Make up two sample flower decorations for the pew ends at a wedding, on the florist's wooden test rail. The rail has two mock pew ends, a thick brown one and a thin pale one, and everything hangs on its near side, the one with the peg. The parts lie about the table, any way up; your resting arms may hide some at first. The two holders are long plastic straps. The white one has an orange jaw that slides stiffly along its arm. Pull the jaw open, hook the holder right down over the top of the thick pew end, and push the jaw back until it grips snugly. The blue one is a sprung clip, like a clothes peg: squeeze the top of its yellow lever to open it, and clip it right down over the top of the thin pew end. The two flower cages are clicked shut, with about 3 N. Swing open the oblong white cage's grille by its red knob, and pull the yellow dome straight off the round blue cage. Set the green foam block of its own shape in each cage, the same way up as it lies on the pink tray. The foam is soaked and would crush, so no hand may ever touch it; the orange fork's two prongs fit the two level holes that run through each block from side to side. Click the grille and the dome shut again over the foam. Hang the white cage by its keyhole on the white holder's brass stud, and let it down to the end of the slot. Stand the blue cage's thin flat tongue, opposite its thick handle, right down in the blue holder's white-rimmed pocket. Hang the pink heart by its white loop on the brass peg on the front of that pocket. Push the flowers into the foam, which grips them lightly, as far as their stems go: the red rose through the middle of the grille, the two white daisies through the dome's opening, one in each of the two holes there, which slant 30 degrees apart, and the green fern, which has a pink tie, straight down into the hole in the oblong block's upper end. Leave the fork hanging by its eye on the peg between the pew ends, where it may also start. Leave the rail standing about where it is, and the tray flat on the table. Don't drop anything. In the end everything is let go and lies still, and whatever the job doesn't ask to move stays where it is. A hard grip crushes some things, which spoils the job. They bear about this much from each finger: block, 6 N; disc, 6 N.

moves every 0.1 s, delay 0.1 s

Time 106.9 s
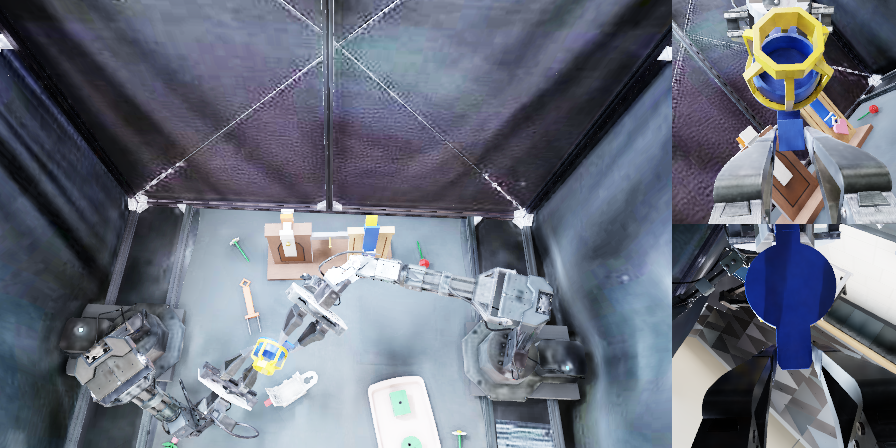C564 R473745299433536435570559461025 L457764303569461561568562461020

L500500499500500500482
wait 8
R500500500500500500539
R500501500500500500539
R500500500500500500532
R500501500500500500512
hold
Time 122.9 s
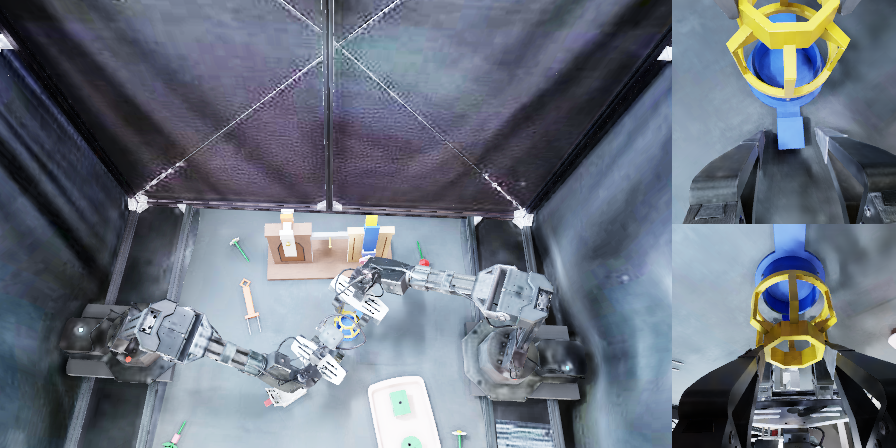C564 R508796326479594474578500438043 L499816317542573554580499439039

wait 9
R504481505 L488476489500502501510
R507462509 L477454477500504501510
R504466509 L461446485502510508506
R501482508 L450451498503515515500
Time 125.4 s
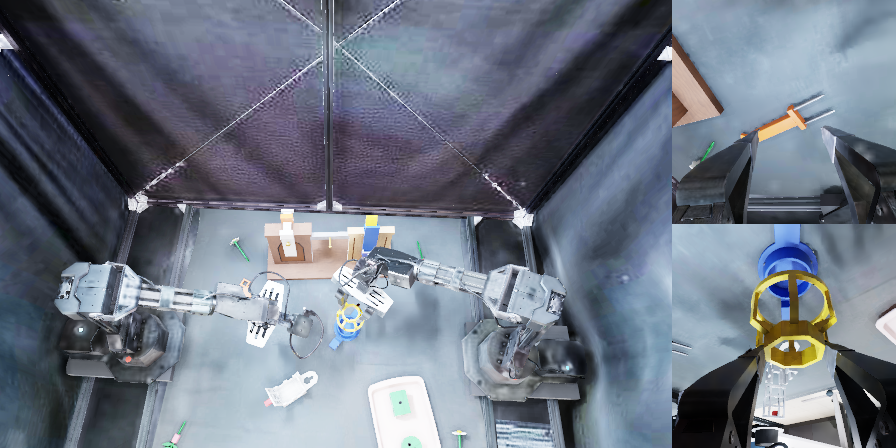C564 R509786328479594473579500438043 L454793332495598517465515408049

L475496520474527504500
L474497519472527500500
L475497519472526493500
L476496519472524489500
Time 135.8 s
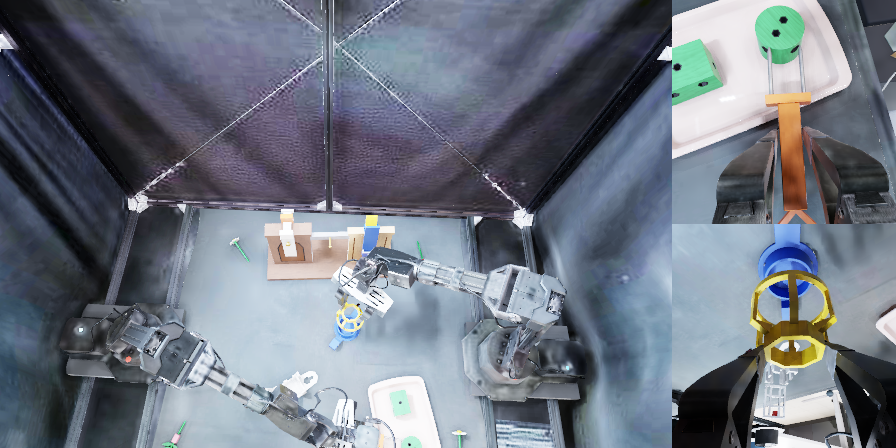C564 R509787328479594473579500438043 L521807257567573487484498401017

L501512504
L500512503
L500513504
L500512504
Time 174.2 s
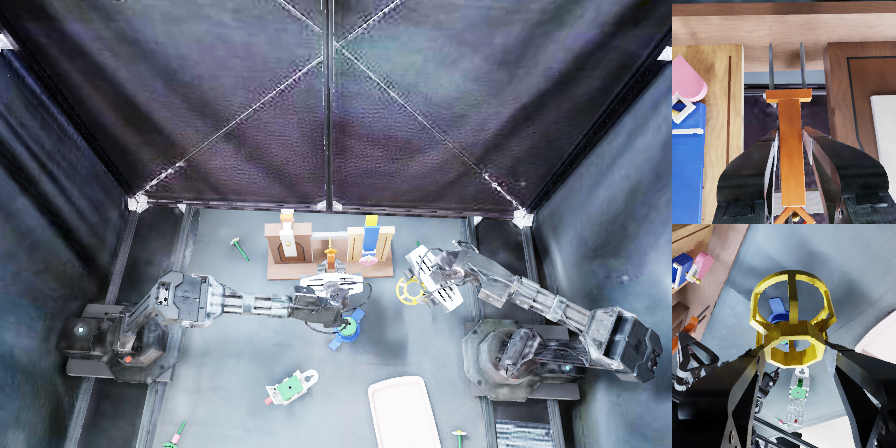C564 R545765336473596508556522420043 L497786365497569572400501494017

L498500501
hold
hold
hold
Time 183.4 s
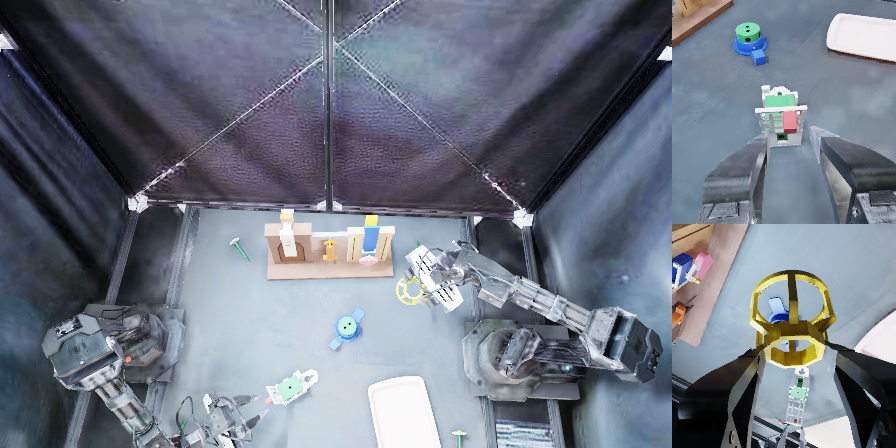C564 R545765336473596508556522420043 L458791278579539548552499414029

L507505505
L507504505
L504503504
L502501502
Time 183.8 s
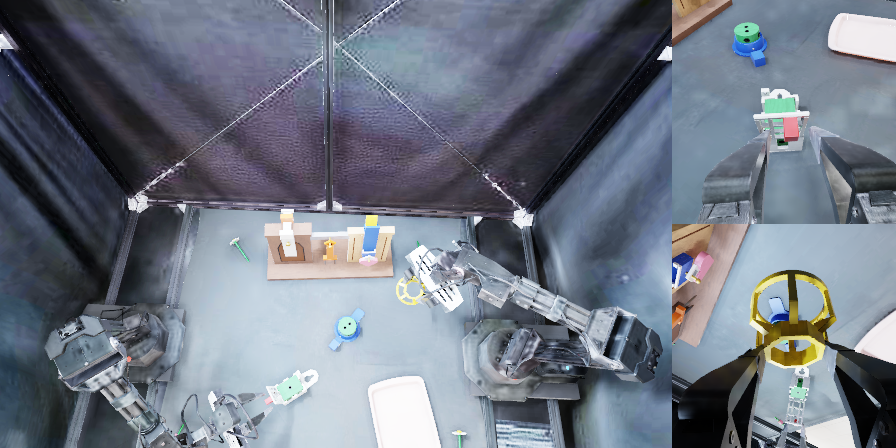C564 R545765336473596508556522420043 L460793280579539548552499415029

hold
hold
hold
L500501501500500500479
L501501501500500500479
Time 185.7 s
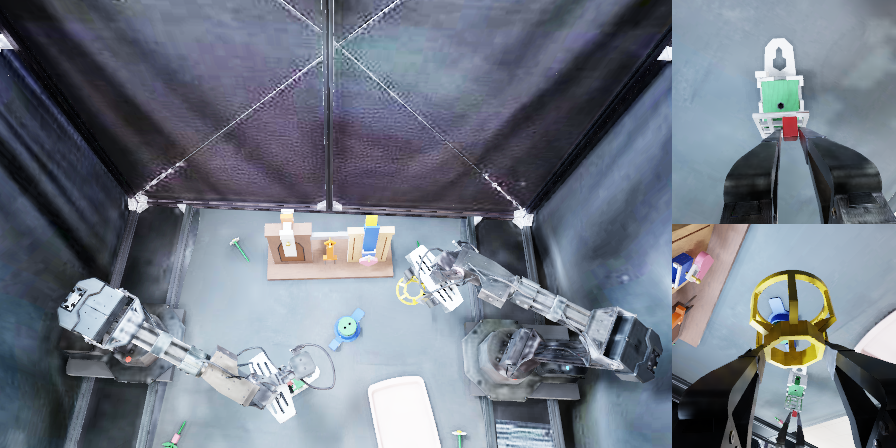C564 R545765336473596508556522420043 L471794289523596515552501415011

L517508501476499528500
L515510500476499528500
L512511499480499524500
L510511497483500519500
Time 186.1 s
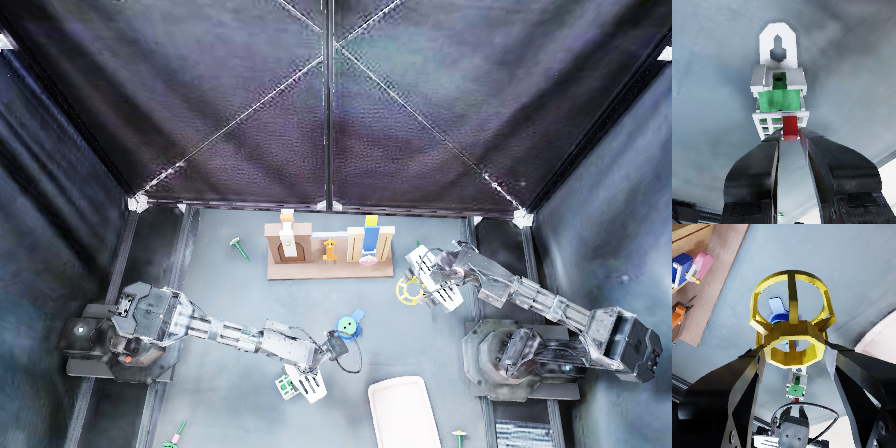C564 R545765336473596508556522420043 L475799291485598490554500416011

L508509495489501511500
L507507495493501505500
L505506494496501502500
L502508494497501502500
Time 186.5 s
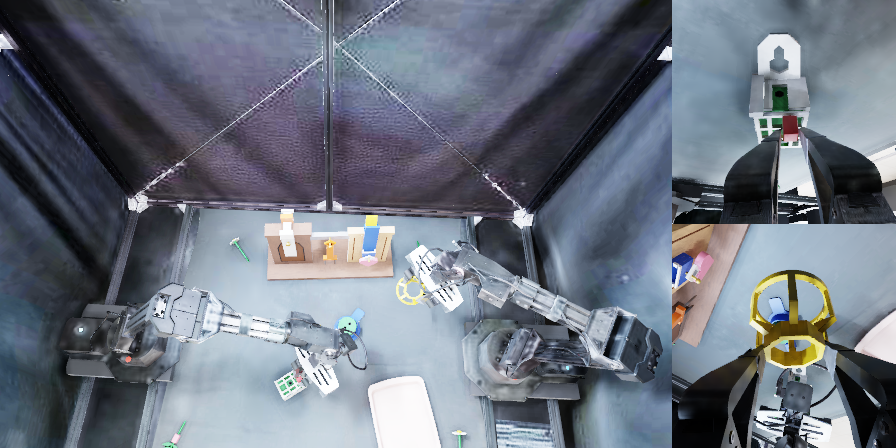C564 R545765336473596508556522420043 L476804292469593479555500417012

L502505495498501500505
L502505495
L503505495
L503504495
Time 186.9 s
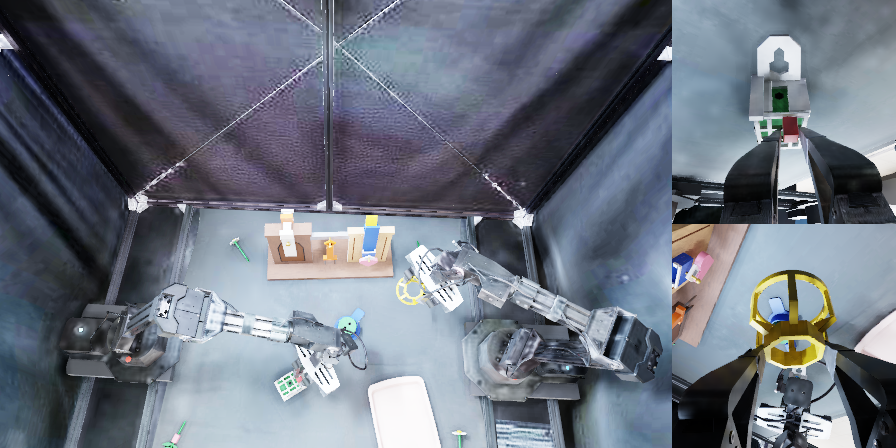C564 R545765336473596508556522420043 L476805292467592478555499417012

L503504495
L503504495
L503504495
L502503495
L503501495499502499514
L504498496499502499511
L504495496499502498506
L505494495500502497500
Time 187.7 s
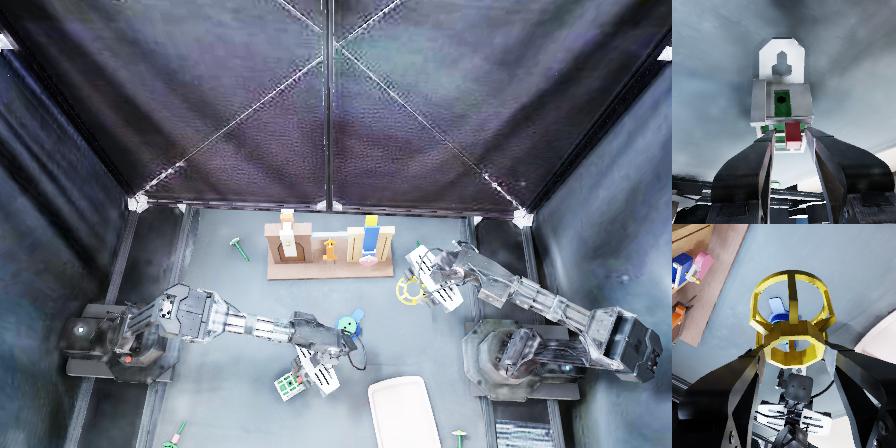C564 R545765336473596508556522420043 L475806292466591478555500417022

L505494495
L506493495499501497500
L506493495499501497500
L505494495
L505494495
L504495496
L502496497
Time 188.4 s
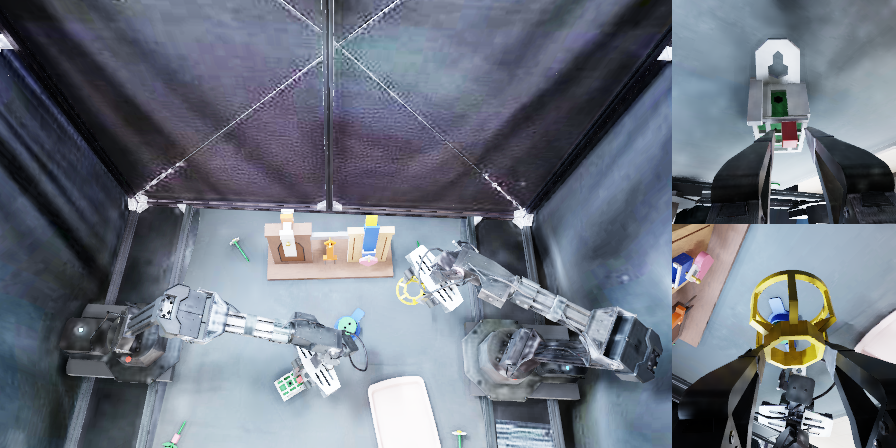C564 R545765336473596508556522420043 L476805291467592478555500416022

L502496498
L501497499
L501497499
L501498500
L500498500
L501497500
hold
L500498501
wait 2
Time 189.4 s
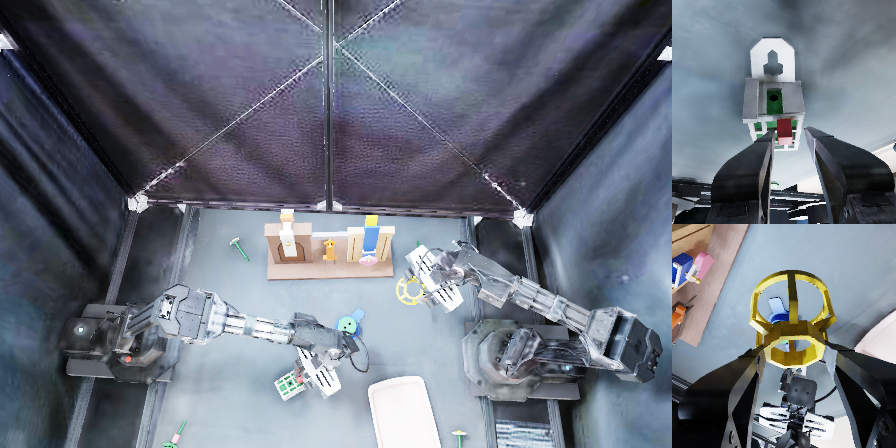C564 R545765336473596508556522420043 L477805291468592478554499416022

hold
hold
L494481501503502497500
L489462504506503493500
L488471501506502493500
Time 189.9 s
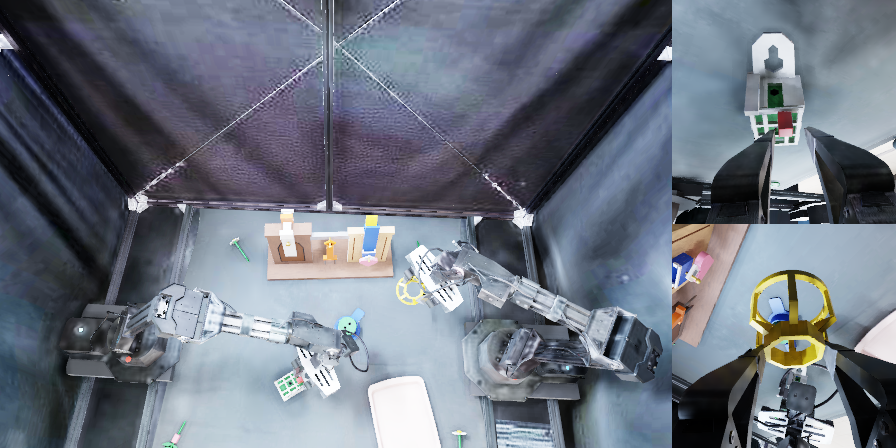C564 R545765336473596508556522420043 L476801291470593479553498415022

L489491500505501494500
L490507500504500496500
L491509501504500496500
L493508500503500498500
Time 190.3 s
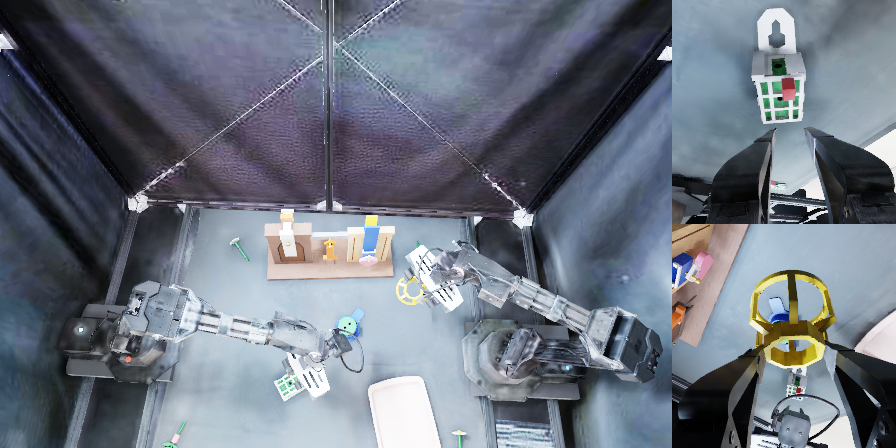C564 R545765336473596508556522420043 L473795291479596484550497414022

L495507501
L496506501
L497505502
L498505501
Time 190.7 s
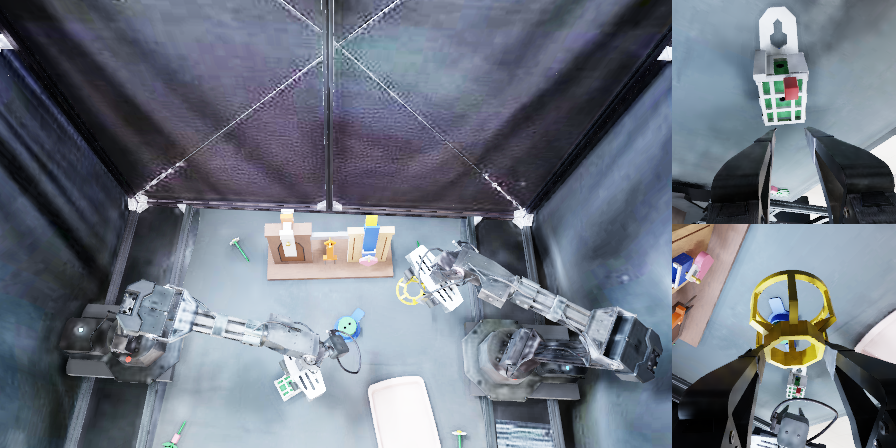C564 R545765336473596508556522420043 L472796291481597486550497413022

L497505501
L498504501
L498503501
L500502500
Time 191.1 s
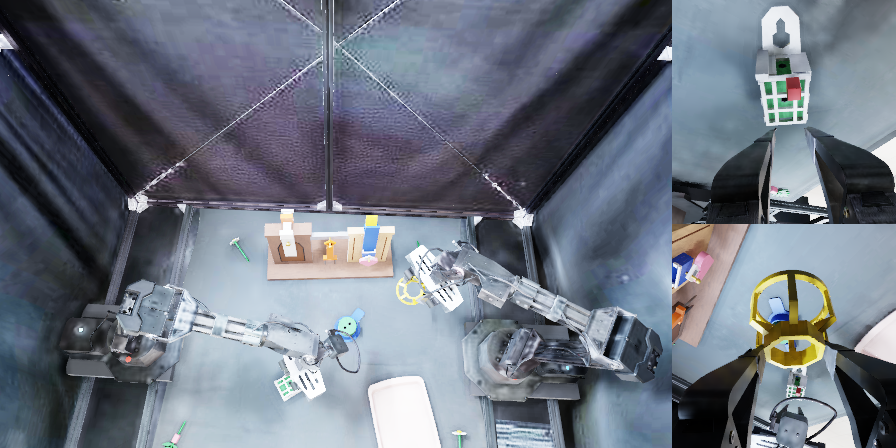C564 R545765336473596508556522420043 L472796291480597486551498414022

L499503500
hold
L499503500
L500502500
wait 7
L501508501500499501540
L501516502500499502540
L501518502500499501526
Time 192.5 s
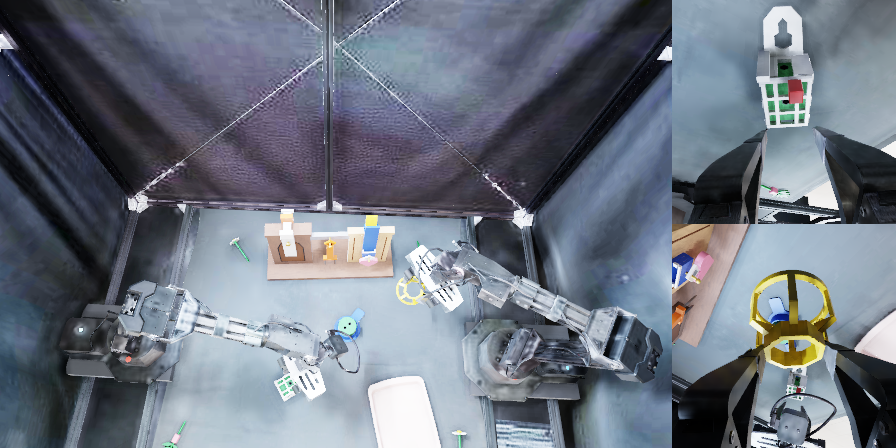C564 R545765336473596508556522420043 L472798291479597487551499414045

L501515502500500500507
L499514502
L499514503
L497517501
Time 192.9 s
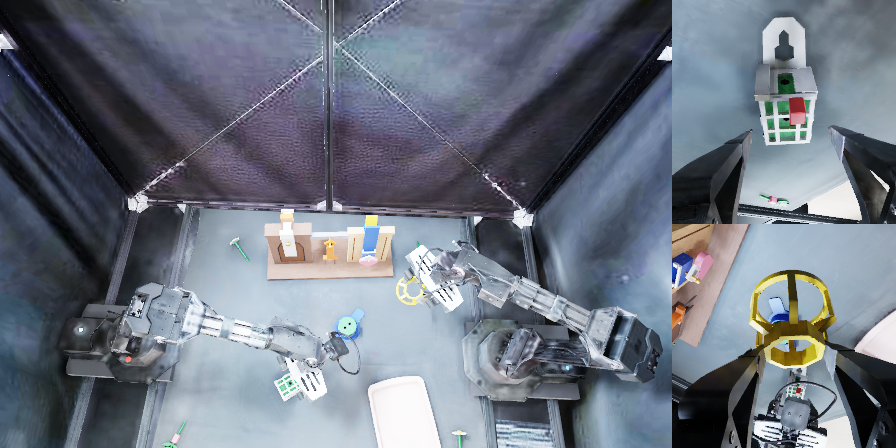C564 R545765336473596508556522420043 L472803291479597487551500414061

L497518499
L497514499
L497512498
L496511498
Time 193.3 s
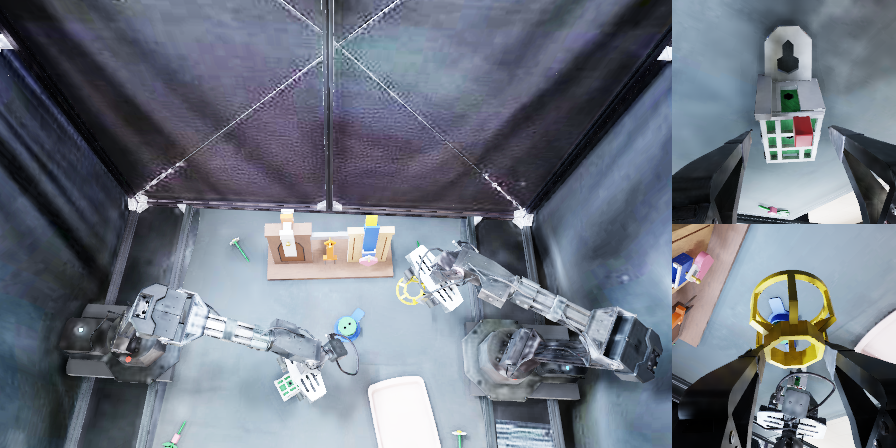C564 R545765336473596508556522420043 L472808291479597487552500414061

L496510498
L496510497
L497507499
L497507498
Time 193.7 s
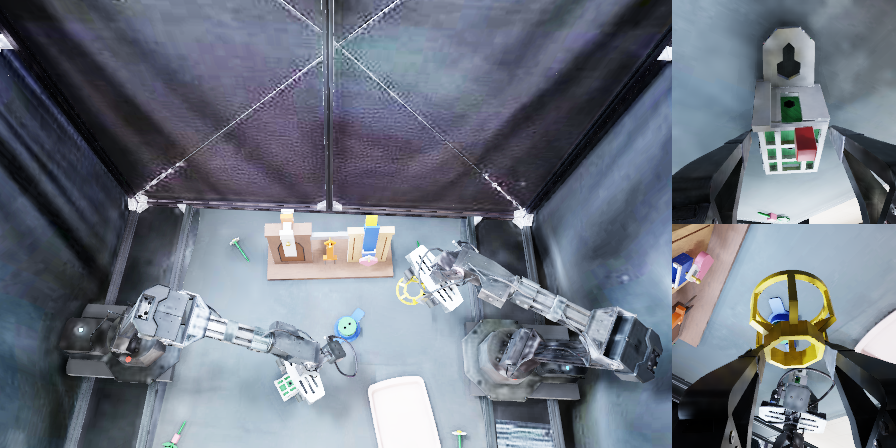C564 R545765336473596508556522420043 L471812291479597487552500414061

L497507498499500499500
L497508498
L498505499
L498503499
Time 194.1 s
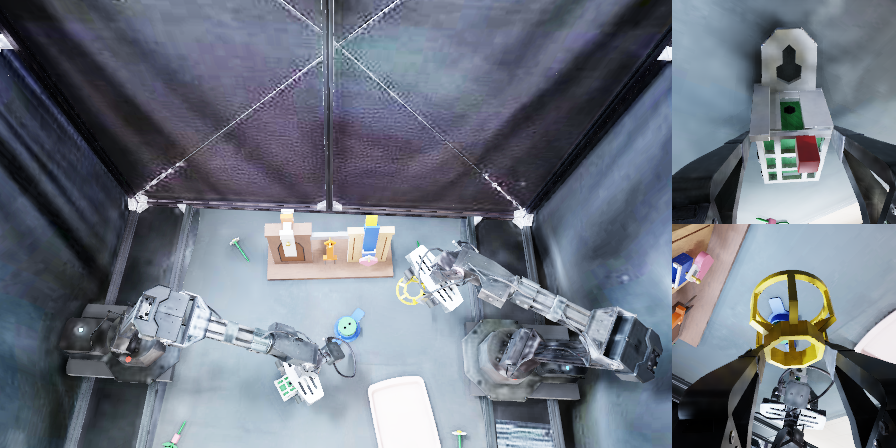C564 R545765336473596508556522420043 L470814290480597487552499415061

L498501499
hold
L498502499
hold
L498501500
hold
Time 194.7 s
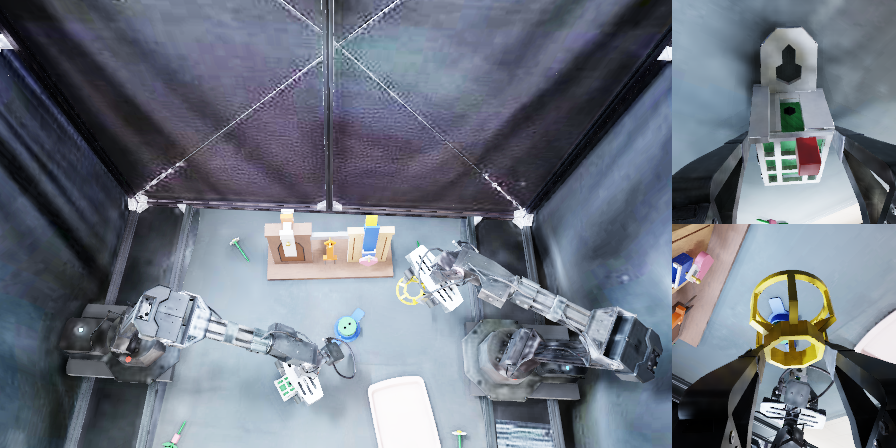C564 R545765336473596508556522420043 L470814290480597486552499414061

hold
hold
hold
L500500500500500500460
L501500500500500499460
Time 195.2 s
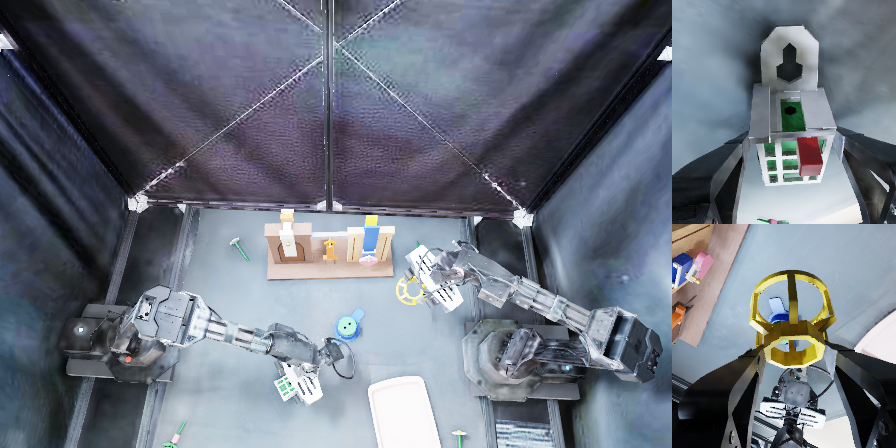C564 R545765336473596508556522420043 L470815290479597486552499414056

L500499499500500499460
L501500500500500499460
L501499500500500499460
L504472505503498497490
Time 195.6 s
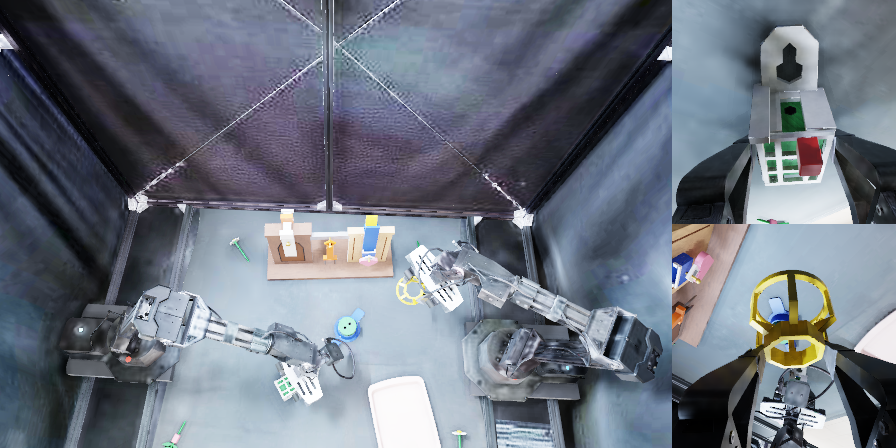C564 R545765336473596508556522420043 L470815290480597486552499414049

L507445509506496496490
L505442526518489495490
L504454541528483494490
L501469555537479492490
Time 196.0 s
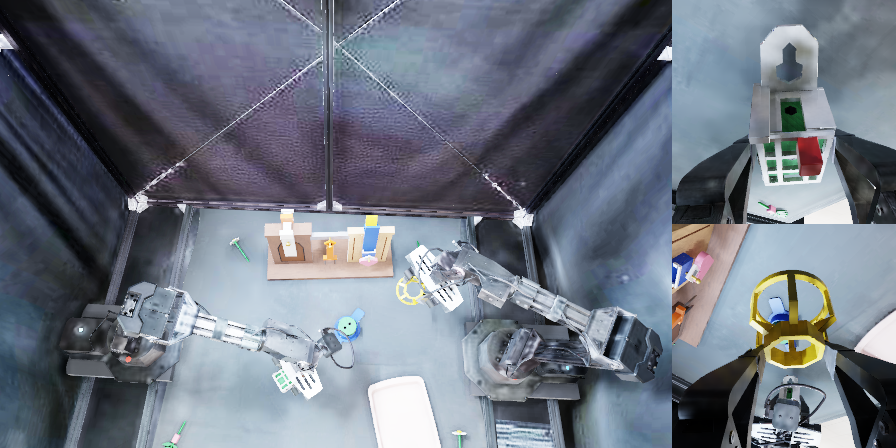C564 R545765336473596508556522420043 L469803296482598498559510420049

L500475562541477491490
L500476566544476487490
L499477567544477485490
L498479568545480483490
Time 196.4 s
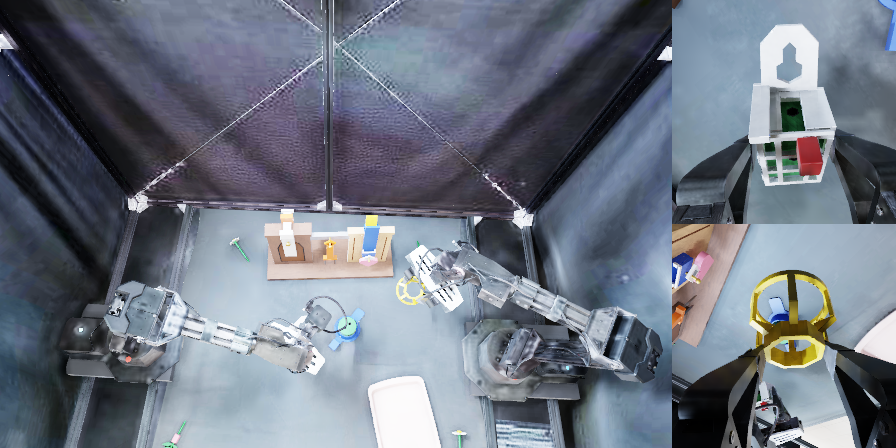C564 R545765336473596508556522420043 L470797314487593535580531448049

L498481569545481483490
L498480569544485480490
L497481569544487480490
L497481569542491479490
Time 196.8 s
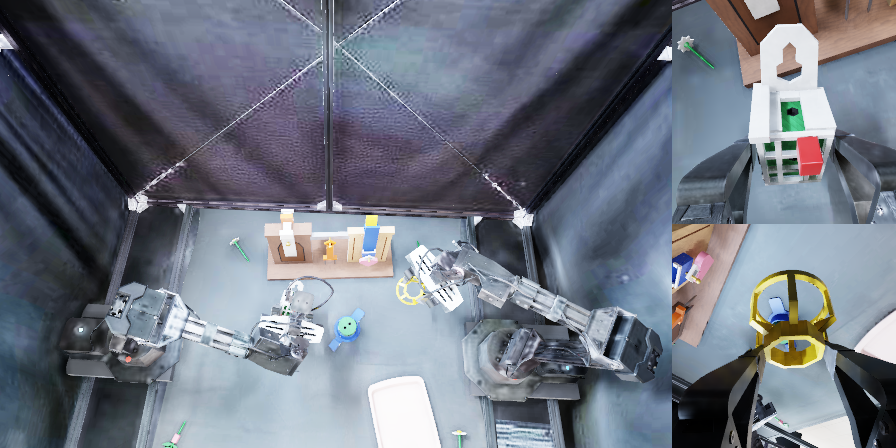C564 R545765336473596508556522420043 L470790339493561579597523490049

L496481570540494479490
L496487559527498487490
L496493547515500495490
L497497528506500499490
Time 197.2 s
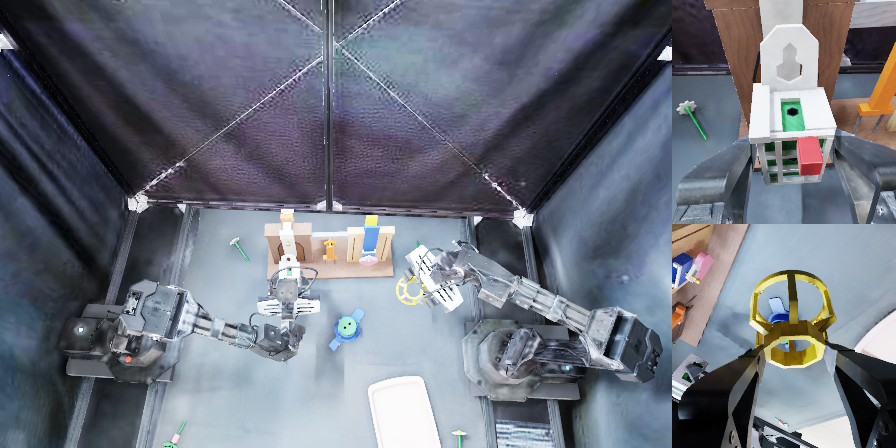C564 R545765336473596508556522420043 L470785358498530595600501502049

L499498514503500500490
L499499506
L499498504
L500498503
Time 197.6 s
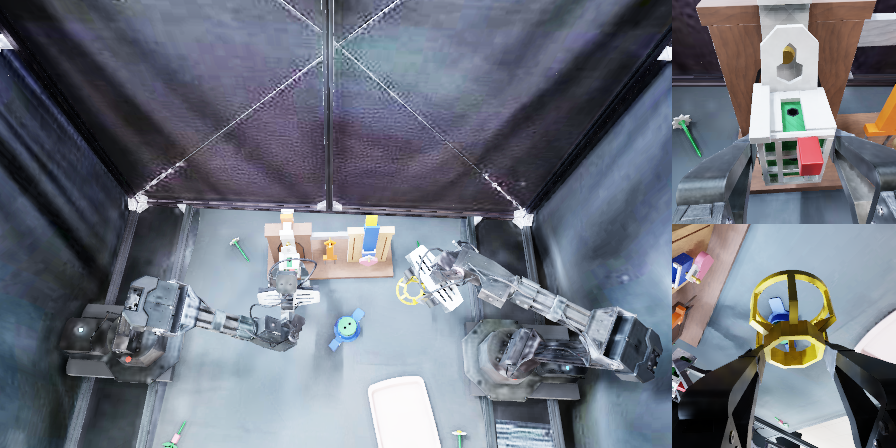C564 R545765336473596508556522420043 L469785364498526596600499502049

L500497503
L500499503
L499499502
hold
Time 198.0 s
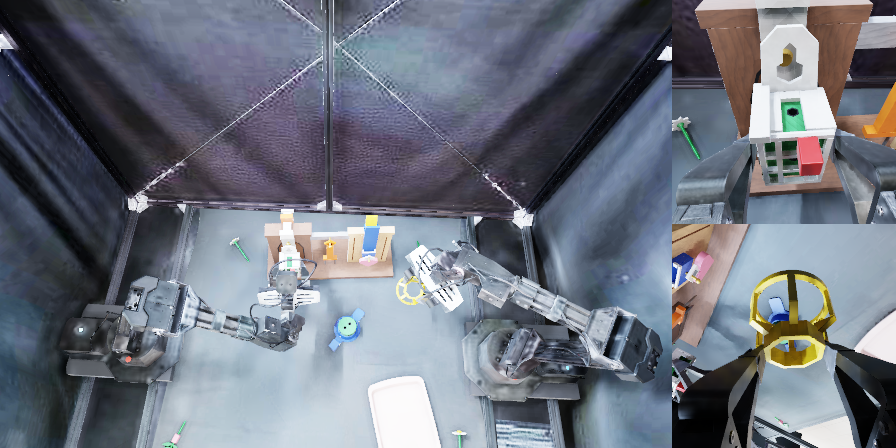C564 R545765336473596508556522420043 L470784365499525597600499502049

L499500502
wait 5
L499500503
L498499505
L498499506
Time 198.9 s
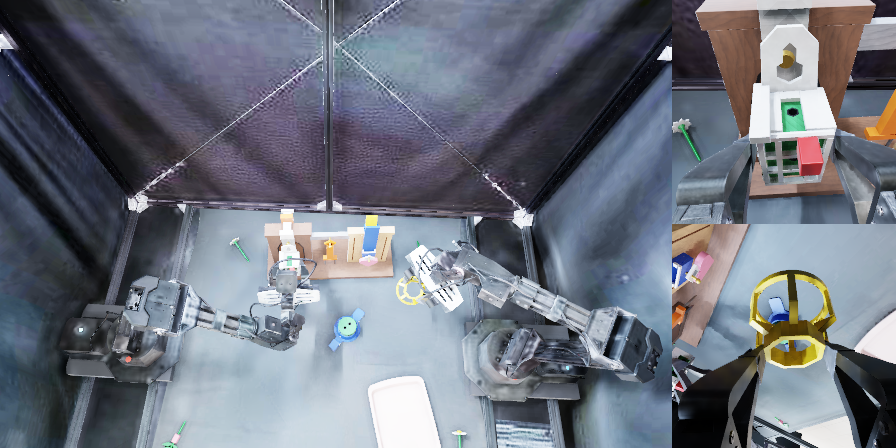C564 R545765336473596508556522420043 L469785365498525597600499502049

L499499503
hold
L501498500
L501498500
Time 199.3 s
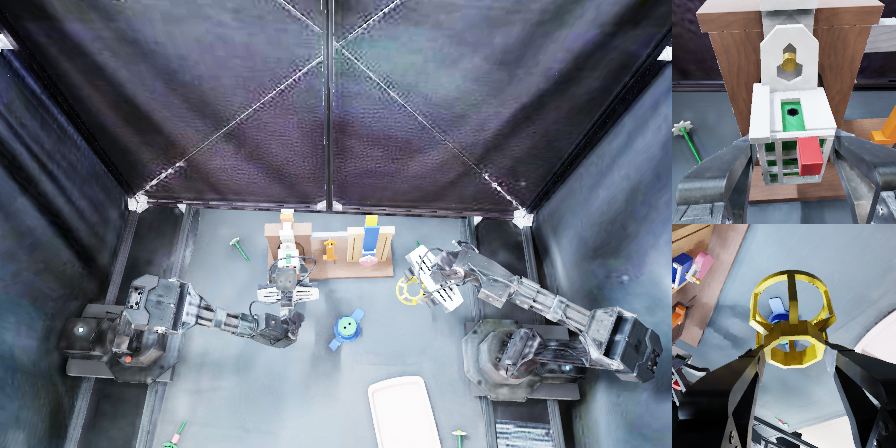C564 R545765336473596508556522420043 L469785367498525597600500502049

L501498500
L501498499
hold
L500498500
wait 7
L499500502
L499499506
L500500506
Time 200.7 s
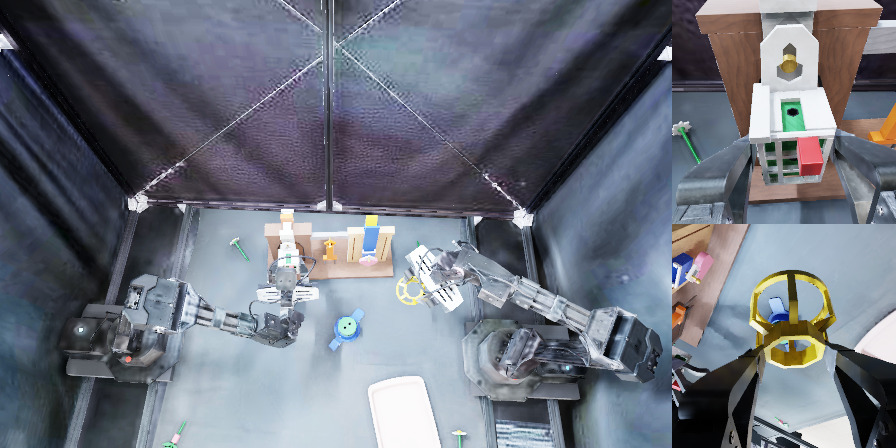C564 R545765336473596508556522420043 L469784367498525597600499502049

L499500507
L499500507
L500500508
L500500508500501500490
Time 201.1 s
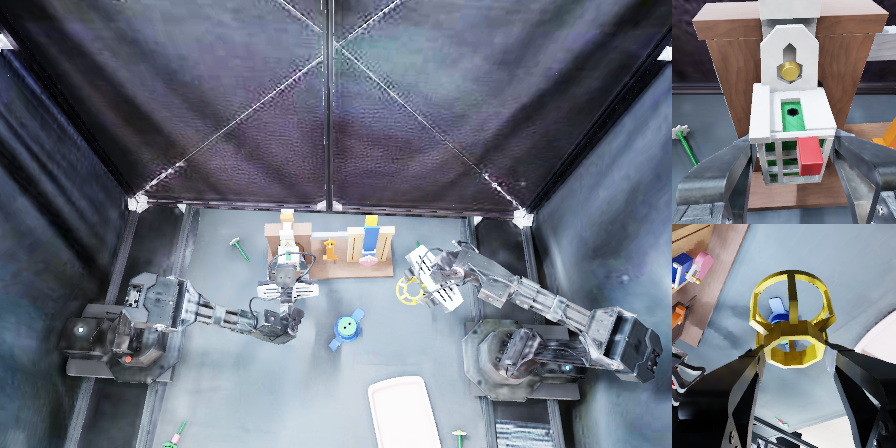C564 R545765336473596508556522420043 L469784369498525597600499502049

L500500505
L501500502
hold
hold
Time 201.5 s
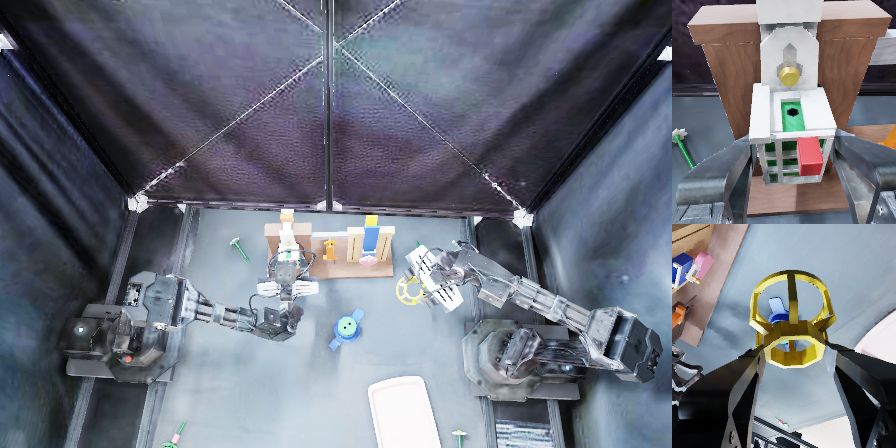C564 R545765336473596508556522420043 L469784370499525597600499501049

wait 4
L499500502
L499500502
hold
L499500502
L499500502
L500500500
hold
hold
hold
L500502499
L500506499
L500508498500500501490
L500511497
L499513498
L500513498
L500515498
L500514498
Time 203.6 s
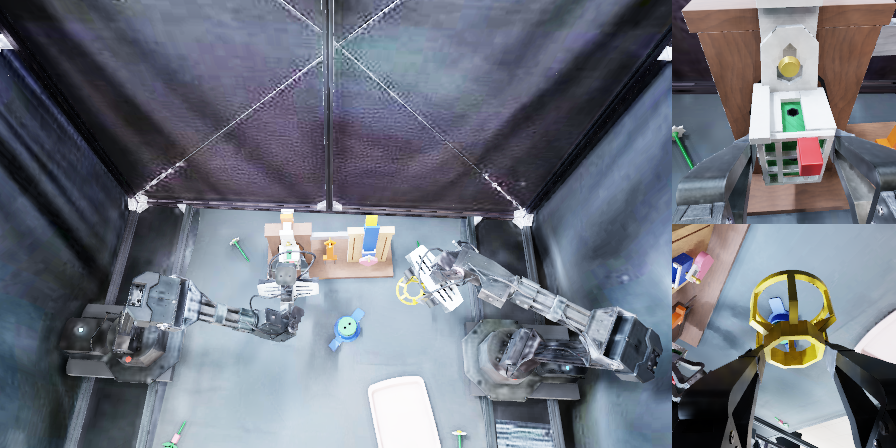C564 R545765336473596508556522420043 L469787370499525597600499501049

L501511498
L500507498500501500490
L500505498
L501505498
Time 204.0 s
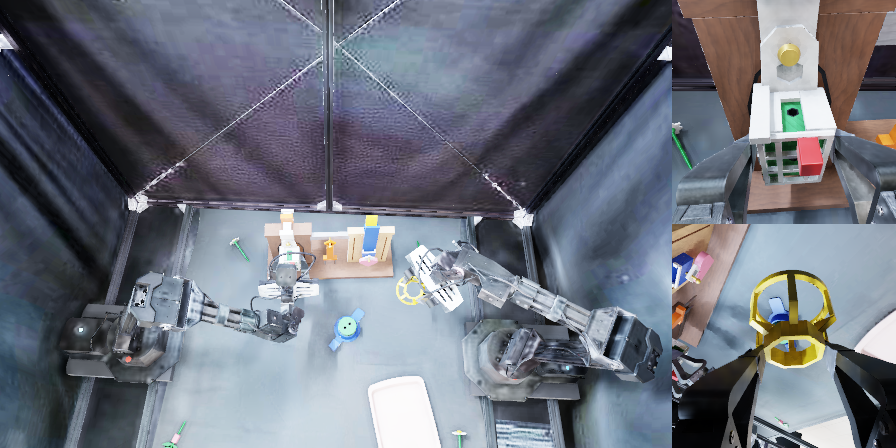C564 R545765336473596508556522420043 L469788370499525597600498501049

L500505498
L501505497
L500500500
L500500500500500500490
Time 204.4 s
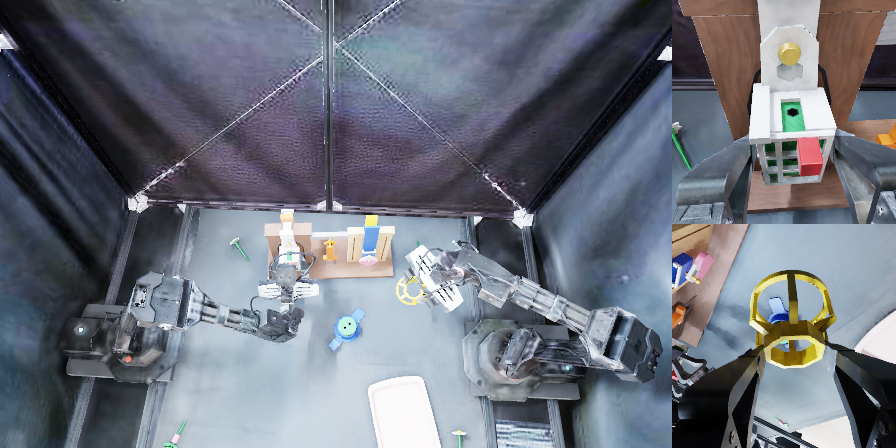C564 R545765336473596508556522420043 L469788370500525597600498501049

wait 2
L500500499500500500514
L500500499500500500514
L501500500500500499511
L501501498
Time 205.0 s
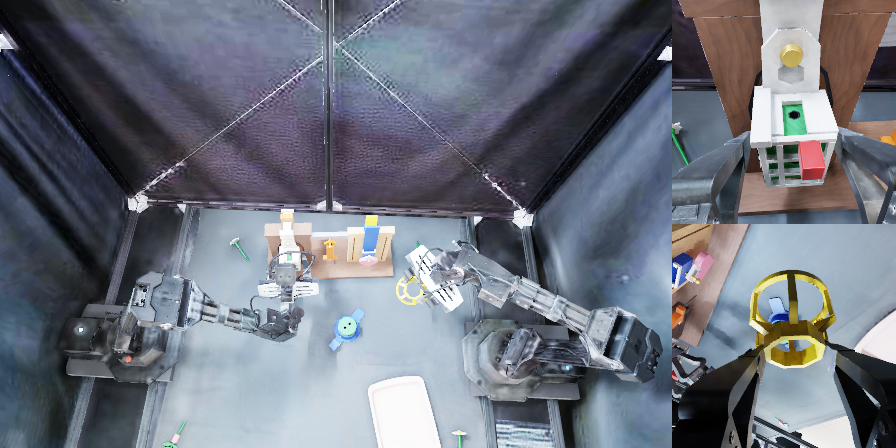C564 R545765336473596508556522420043 L469788371499525597600498502061

L501501497
L501501497
L501500497
L501501498
L501500498
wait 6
R478511493495494498490 L503492486500500499500
R455522487490488497490 L506484473499500497500
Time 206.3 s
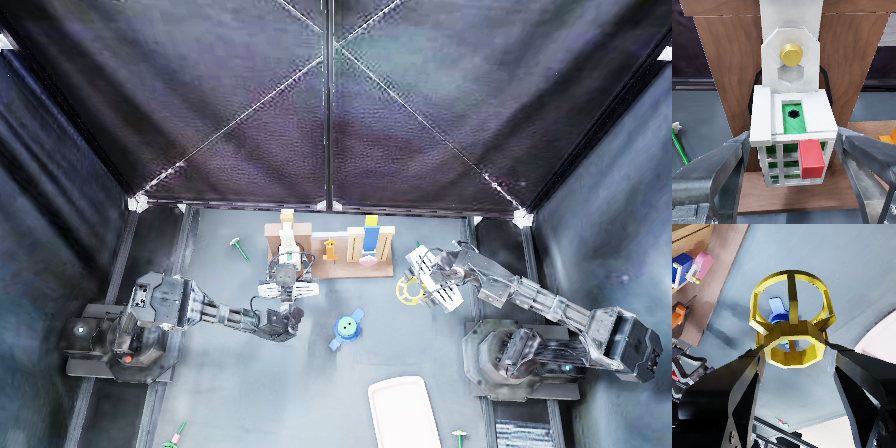C564 R545765336473596507556521420043 L469788370499525597600497502061

R442530480487485497490 L505479467498500497500
R439530478487485499490 L504476468497500496500
R439531478488487500490 L495468473489498496500
R439532477489487500490 L489460474483496495500
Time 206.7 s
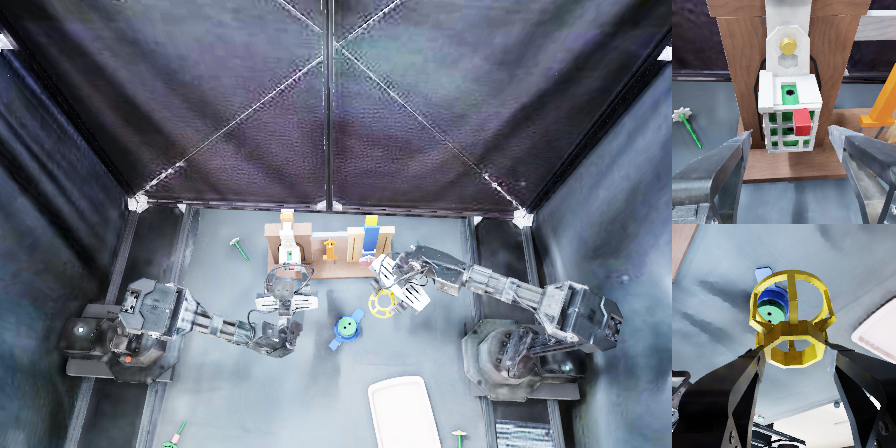C564 R526776331478597488569507428043 L469784359500528596600497501061

R446532479491489503490 L481451481473497491500
R453531482493491504490 L475447486466498489500
R470526489497496506490 L469461485460502491500
R485523495500498507490 L464478486457504495500
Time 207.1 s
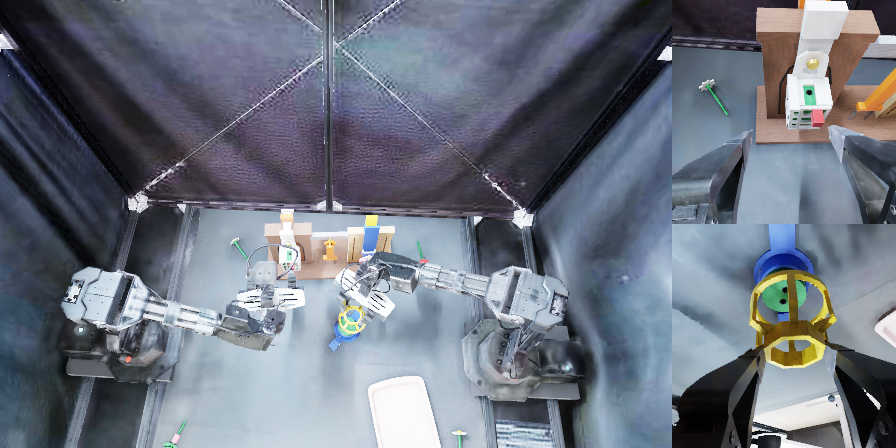C564 R509789326479595475577501437043 L461769352500559581600493504061

R494512497501499506490 L477490491471503496500
R499505497 L490497496487500497500
R501500497 L499501498496500499500
R501499496
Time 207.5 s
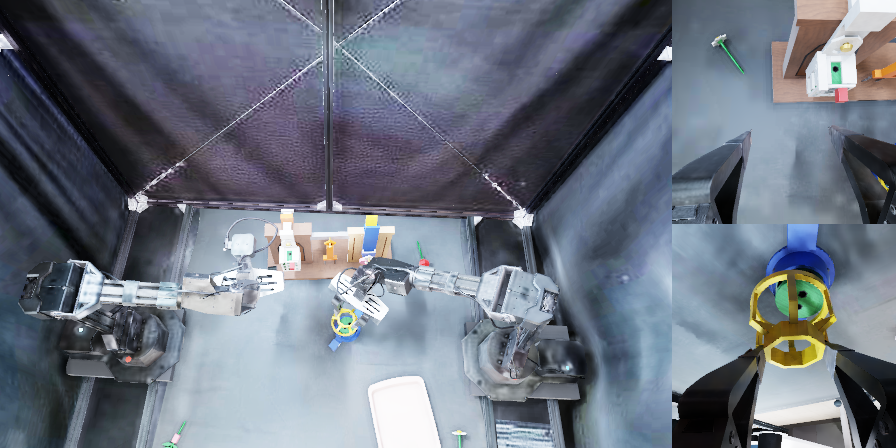C564 R506794326474593476578505437043 L453765349504581559600492505061

R501498496 L502499501
R501498497 L501500502
R501498497 L501499502
R500497498 L501499502
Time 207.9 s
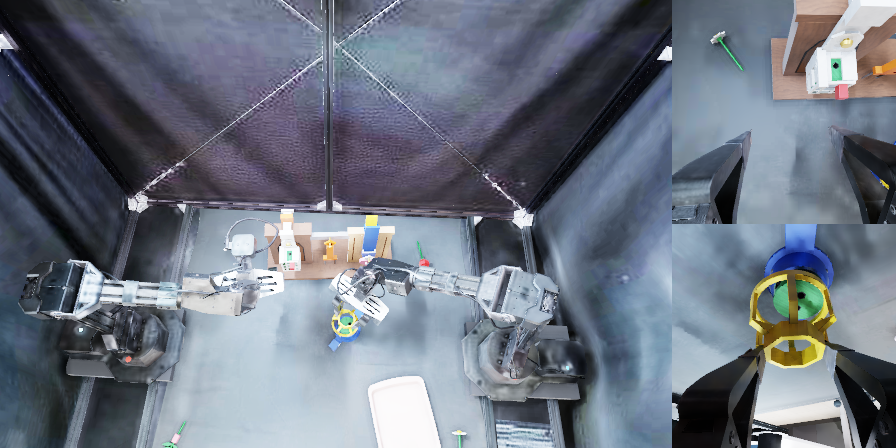C564 R507795326474593475578505437043 L453765349504581558600492504061

R499496498
R500497499
R500497499
R500497501
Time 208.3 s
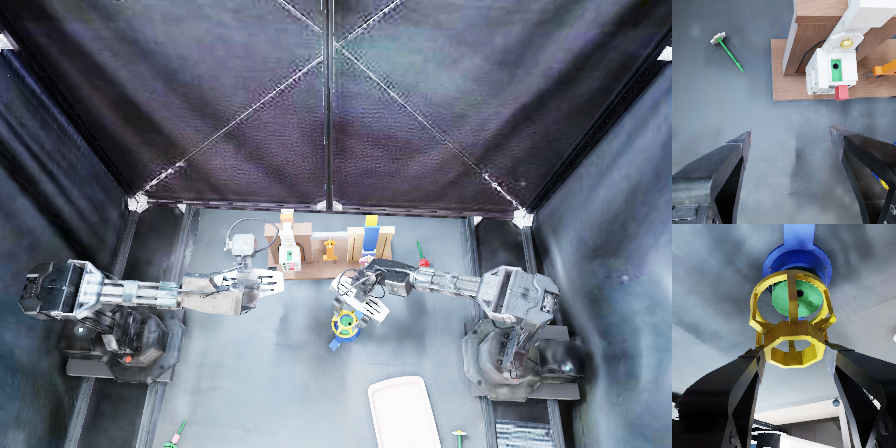C564 R507794325474593475578505438043 L453765349504581558600492504061

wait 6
R500503500500501499490
R501506500
R501509500499500498490
R503512499498500497490
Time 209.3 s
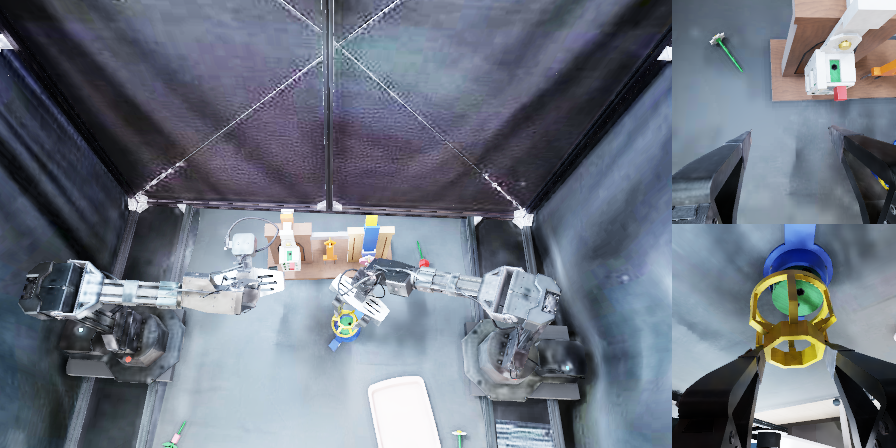C564 R507794325474593476578506438043 L453765349504581558600492504061

R502511499498500497490
R502512500499500496490
R503513500499500496490
R502512500499500497490
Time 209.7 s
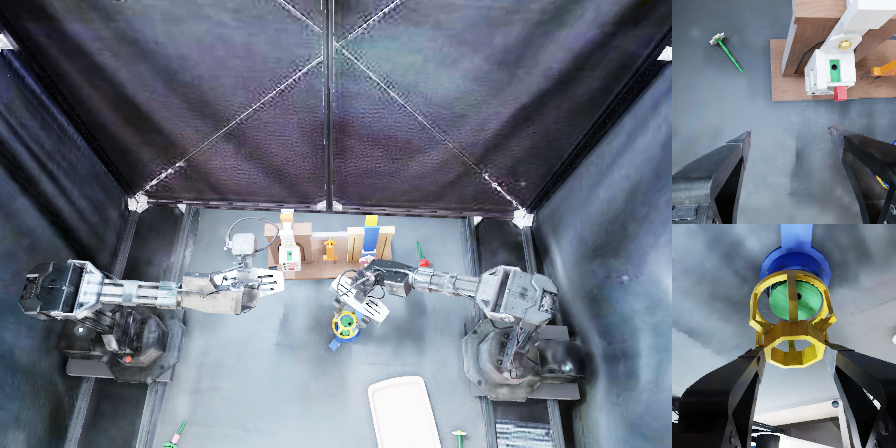C564 R507796325475593475578504438043 L453765349504581558600492504061

R501511499499501497490
R502513500498501496490
R502512500499500497490
R500511500
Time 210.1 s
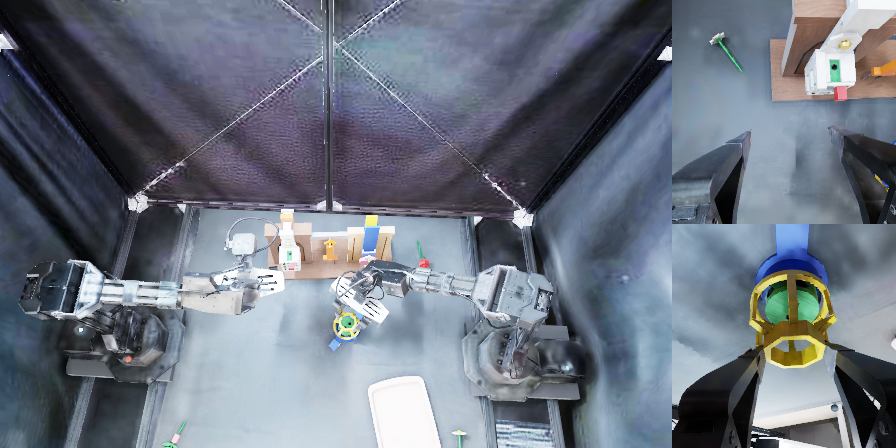C564 R508798325477594474578501438043 L453765349504581558600492504061

R500512500
R501514500
R501515499
R502516499
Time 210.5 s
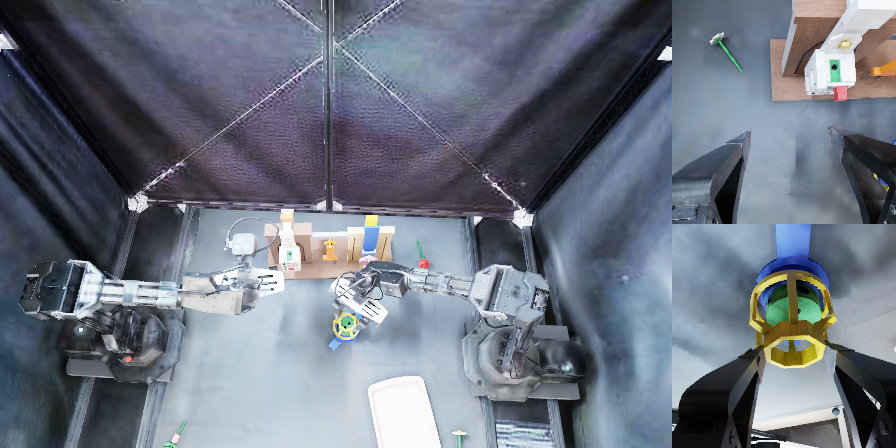C564 R507800325477594474578502438043 L453765349504581558600492504061

R503516499
R503514498
R503511498
R503510498499500497490
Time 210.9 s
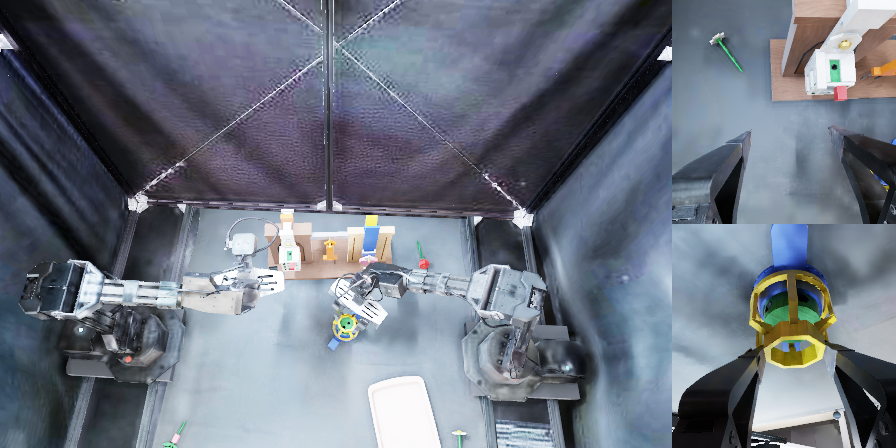C564 R507802325477594474578502437043 L453765349504581558600492504061

R503509498
R502508499
R502507498
R502505498
